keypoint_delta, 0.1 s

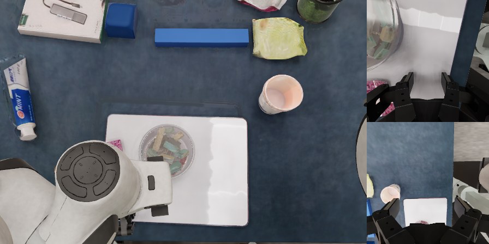R 245 476 122, 1 100 -2, -4 -2 -100, 85. L -105 753 69, 0 100 0, 11 0 -99, 46. Camera 781, 0 96 28, 100 0 0

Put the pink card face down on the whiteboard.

L498496505503500478497500522
